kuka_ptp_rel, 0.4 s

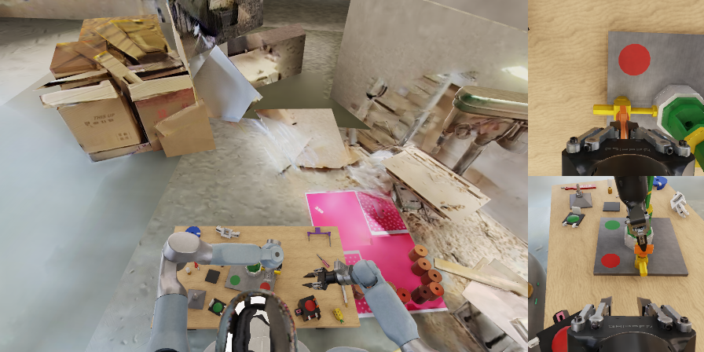R joints -57 31 16 99 17 -14 -62, 394 -217 479, 17 68 -71, 97 -24 0, 35. L joints 155 81 -97 -85 30 -14 59, 478 -74 427, 25 -6 -97, 23 97 0, 9. Camera -59 1 1676, 68 -3 -74, -1 -100 2

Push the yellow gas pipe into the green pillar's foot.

R: GRIP(35.8)
L: PTP_REL {A1 0.79, A2 0.29, A3 0.47, A4 0.70, A5 0.69, A6 0.22, A7 -0.65}
L: GRIP(0.0)
